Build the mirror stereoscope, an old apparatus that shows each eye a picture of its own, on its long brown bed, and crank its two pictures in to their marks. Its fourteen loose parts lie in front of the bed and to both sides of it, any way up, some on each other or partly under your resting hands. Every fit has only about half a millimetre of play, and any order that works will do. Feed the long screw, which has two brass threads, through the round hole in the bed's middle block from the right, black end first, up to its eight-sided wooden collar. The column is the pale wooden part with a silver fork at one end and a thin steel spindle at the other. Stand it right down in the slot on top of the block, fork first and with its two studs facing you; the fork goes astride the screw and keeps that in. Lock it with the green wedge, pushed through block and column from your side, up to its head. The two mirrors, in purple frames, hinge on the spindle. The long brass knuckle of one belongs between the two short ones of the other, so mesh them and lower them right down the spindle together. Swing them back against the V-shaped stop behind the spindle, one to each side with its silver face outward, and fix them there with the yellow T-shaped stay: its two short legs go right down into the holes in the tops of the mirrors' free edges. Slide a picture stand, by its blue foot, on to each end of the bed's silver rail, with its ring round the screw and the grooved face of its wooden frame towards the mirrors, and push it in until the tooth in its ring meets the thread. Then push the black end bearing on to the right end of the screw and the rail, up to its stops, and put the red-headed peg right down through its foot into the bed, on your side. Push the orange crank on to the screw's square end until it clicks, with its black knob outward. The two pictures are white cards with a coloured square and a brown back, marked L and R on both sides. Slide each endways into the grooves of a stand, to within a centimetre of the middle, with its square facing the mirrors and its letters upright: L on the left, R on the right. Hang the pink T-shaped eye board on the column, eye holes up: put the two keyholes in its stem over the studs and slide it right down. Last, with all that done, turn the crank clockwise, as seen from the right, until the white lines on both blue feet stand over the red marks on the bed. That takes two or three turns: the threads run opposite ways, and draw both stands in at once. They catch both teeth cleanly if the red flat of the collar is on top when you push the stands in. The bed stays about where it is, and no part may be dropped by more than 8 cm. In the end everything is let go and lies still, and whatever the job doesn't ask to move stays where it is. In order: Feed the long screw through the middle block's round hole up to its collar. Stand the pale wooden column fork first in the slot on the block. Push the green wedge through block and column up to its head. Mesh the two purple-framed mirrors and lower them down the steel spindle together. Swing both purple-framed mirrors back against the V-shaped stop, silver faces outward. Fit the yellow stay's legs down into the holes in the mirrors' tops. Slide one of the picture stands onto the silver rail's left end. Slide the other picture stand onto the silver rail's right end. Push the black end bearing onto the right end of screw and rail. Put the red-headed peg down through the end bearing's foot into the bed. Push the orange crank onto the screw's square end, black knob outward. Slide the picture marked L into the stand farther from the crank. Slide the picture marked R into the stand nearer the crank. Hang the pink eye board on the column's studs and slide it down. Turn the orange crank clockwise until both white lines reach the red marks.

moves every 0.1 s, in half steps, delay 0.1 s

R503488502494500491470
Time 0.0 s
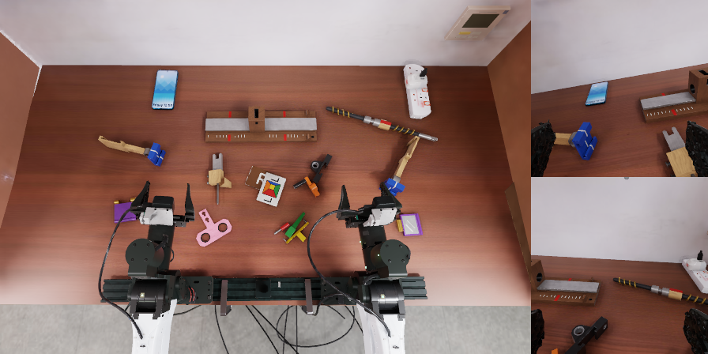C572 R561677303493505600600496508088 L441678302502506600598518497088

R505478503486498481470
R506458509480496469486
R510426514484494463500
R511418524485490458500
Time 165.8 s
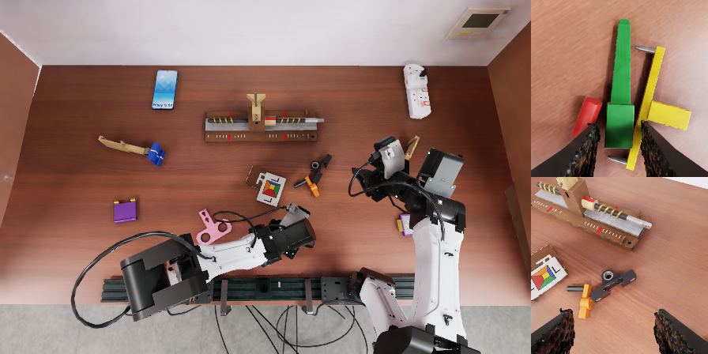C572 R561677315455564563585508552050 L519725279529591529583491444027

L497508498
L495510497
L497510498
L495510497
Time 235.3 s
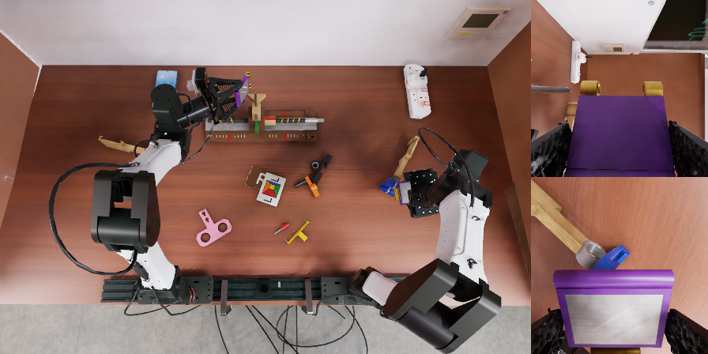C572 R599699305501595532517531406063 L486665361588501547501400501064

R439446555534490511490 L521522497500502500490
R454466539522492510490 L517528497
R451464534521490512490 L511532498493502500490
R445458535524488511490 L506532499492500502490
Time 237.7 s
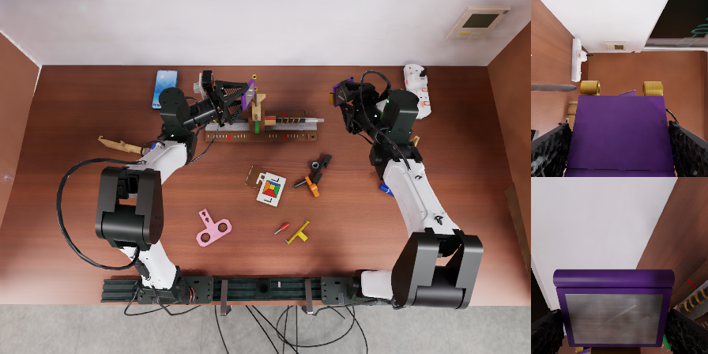C572 R549666362457533584520594473064 L489668360589501546501400501064

R414520546514478519490
R411524539512476518490
R408528533511476519490
R406528526511474519490
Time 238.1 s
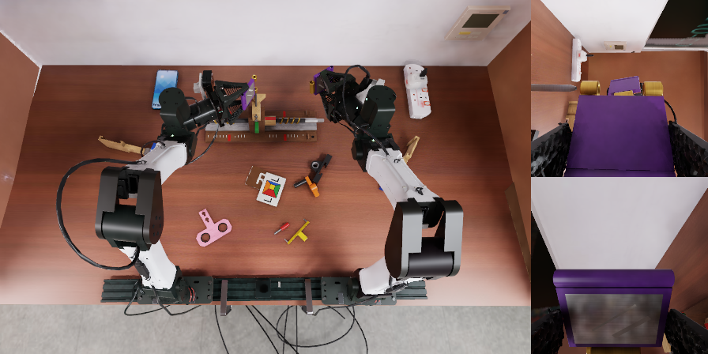C572 R536666370447518583513598487064 L489668360589501546501400501064

R407530520509474518490
R411534510508476517490
R418534503507478514490
R428534500504480512490
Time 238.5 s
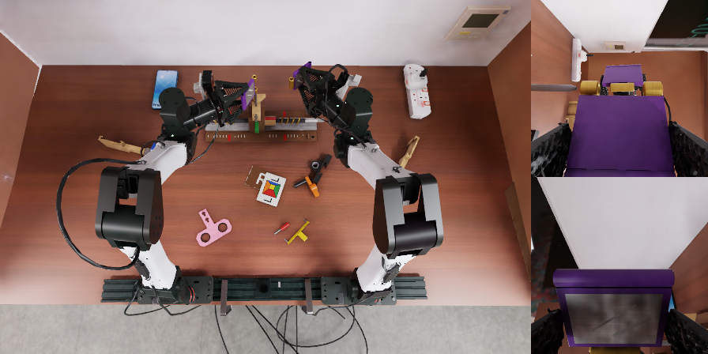C572 R522667373437504577505600498064 L489668360589501546501400501064

R447532500502484508490
R457528500499488504490
R461524501501492503490
R460520499501492503490
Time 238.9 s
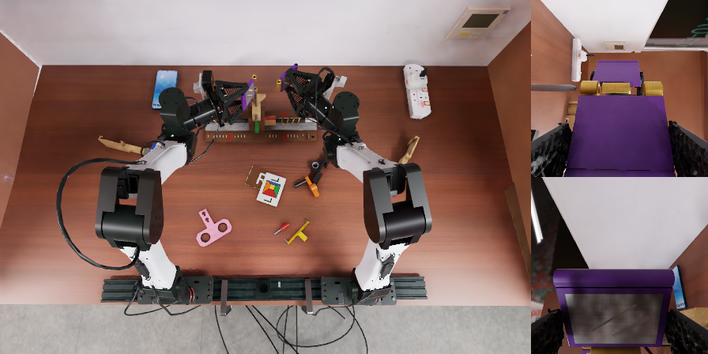C572 R515669373432500573500600501064 L489668360589501546501400501064

R468522501
R474524502
R478522504
R476522503
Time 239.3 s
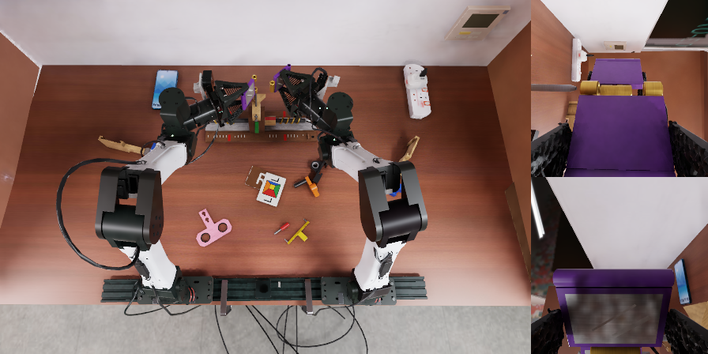C572 R510669373430498571499600501064 L489668360589501546501400501064

R475522505
R475526505
R481526507
R488526507
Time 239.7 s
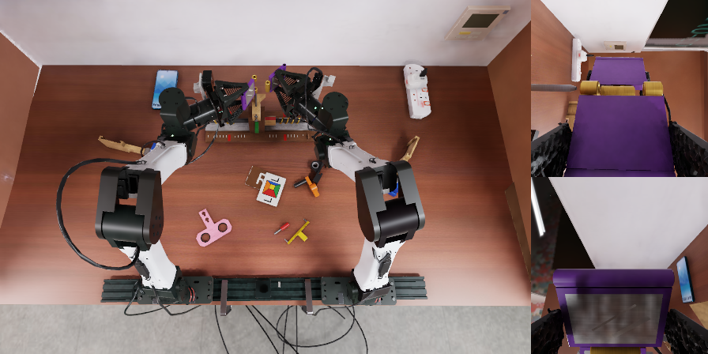C572 R507668372429498571498600502064 L489668360589501546501400501064

R493526507
R494524506
R494526506
R493522503
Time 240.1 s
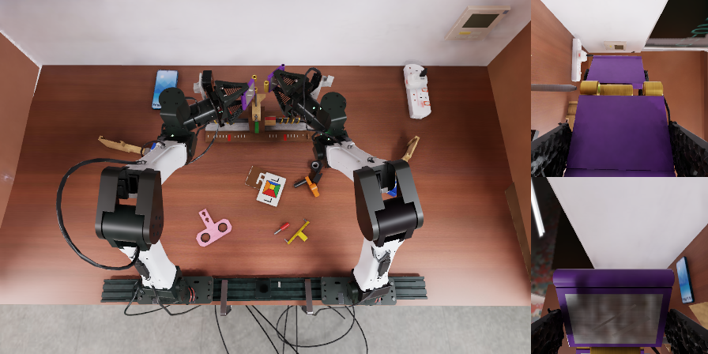C572 R507669373430498571499600501064 L489668360589501546501400501064

R494512501
hold
hold
hold
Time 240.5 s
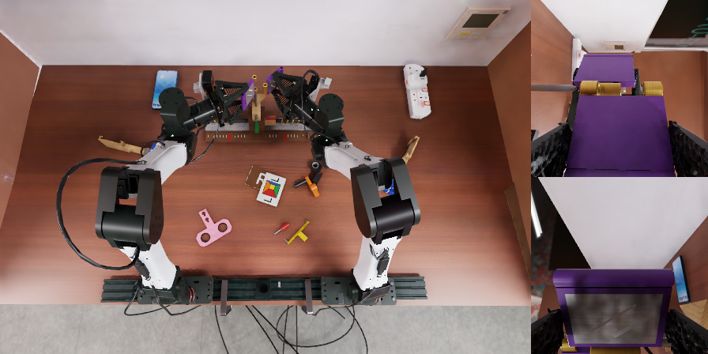C572 R506672373430499571499600500064 L489668360589501546501400501064

hold
L500502500
L500504500
L500506500
L500508500
L498508499
L498506499
L498504499
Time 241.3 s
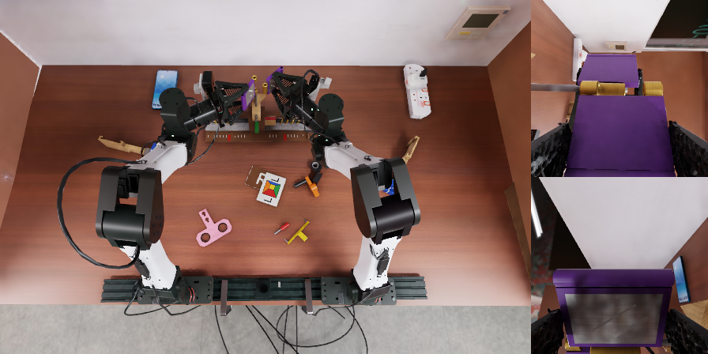C572 R506671373430499571499600500064 L489669361589502546501400502064

hold
L497504501
L499504502
L499506502
